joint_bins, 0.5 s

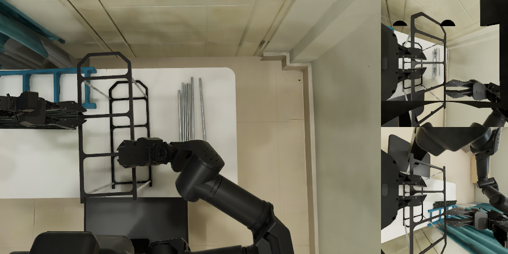R joints 34 -104 -53 -135 -80 38 48, 316 -92 459, -6 69 -72, 100 5 -3, 27. L joints -79 48 -53 -111 46 62 -63, 442 43 457, 1 -71 -70, -100 -3 2, 27. Camera 319 -307 1434, 9 0 -100, -1 -100 0

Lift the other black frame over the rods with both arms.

119 133 124 133 128 137 142 76 118 132 128 130 127 131 117 76
